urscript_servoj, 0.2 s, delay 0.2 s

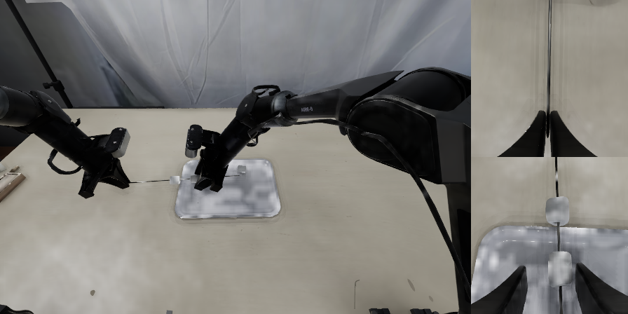R joints 36 128 -89 49 48 -91, 322 86 55, -8 60 -80, 99 10 -3, 40. L joints 11 107 -60 -27 54 112, 314 276 52, 2 -34 -94, -100 -8 1, 1. Camera -15 -4 459, 71 0 -70, -1 -100 -1
servoj([0.6218, 2.2390, -1.5485, 0.8622, 0.8441, -1.5818]) # right
rq_move(150) # right
servoj([0.1922, 1.8600, -1.0408, -0.4659, 0.9473, 1.9626]) # left
rq_move(251) # left

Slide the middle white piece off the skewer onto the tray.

servoj([0.6361, 2.2674, -1.5614, 0.8967, 0.8025, -1.6062]) # right
rq_move(220) # right
servoj([0.1910, 1.8562, -1.0375, -0.4679, 0.9423, 1.9576]) # left
rq_move(255) # left
